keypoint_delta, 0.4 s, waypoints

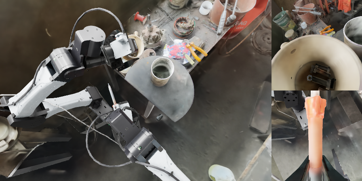R -58 664 60, -31 90 32, 92 20 34, 18. L -15 506 315, 75 45 48, 35 35 -87, 79. Camera 849, 0 96 29, 100 0 0

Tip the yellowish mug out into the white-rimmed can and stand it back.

R500500500513503505487497495 L512482487490506500515501482
